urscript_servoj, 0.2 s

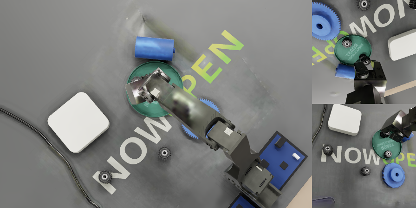R joints -1 23 -9 60 -210, 179 1 48, 29 0 -96, 46 88 14, 19. Camera 67 103 714, 12 -14 -98, -76 -65 0
servoj([-0.0249, 0.3994, -0.1553, 1.0388, -3.6705])
rq_move(191)

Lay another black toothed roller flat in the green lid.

servoj([-0.0534, 0.4557, -0.0540, 0.9103, -3.6663])
rq_move(232)
